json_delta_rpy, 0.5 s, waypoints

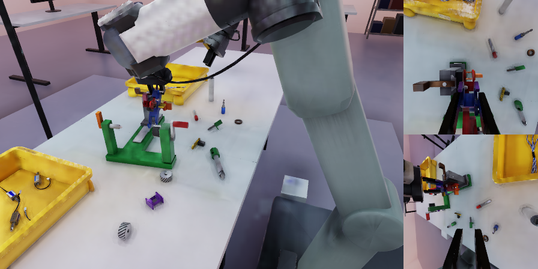R 291 -271 207, 25 56 -79, 0 -82 -58, 17. L 397 -68 158, 3 -30 -95, -98 -18 2, 28. Camera -87 676 538, 33 -77 -54, -92 -39 -1

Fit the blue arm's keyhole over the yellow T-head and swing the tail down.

{"right": {"position": {"x": 0.1, "y": -0.1, "z": 0.0}, "grip": 0.37}, "left": {"position": {"x": 1.7, "y": -3.0, "z": -3.7}, "rotation": {"roll": 5.3, "pitch": 0.7, "yaw": 0.0}, "grip": 0.00}}
